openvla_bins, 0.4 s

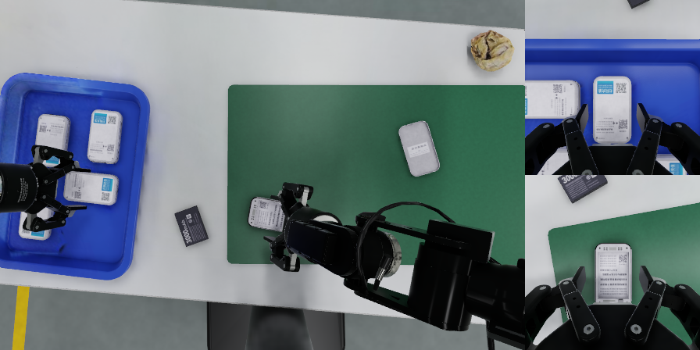R 18 80 642, -41 -6 91, 18 -98 1, 74. L -339 26 651, 35 5 94, -11 99 -1, 67. Camera 695, -1 -1 -100

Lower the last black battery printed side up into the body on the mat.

187 100 141 112 151 176 217 128 129 128 128 128 128 192
